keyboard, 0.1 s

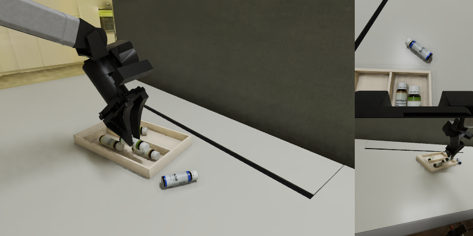R -111 287 491, 56 75 -35, -54 1 -84, 20. Camera 349, -1 43 90, 100 1 0

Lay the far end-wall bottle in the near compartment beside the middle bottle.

> x11
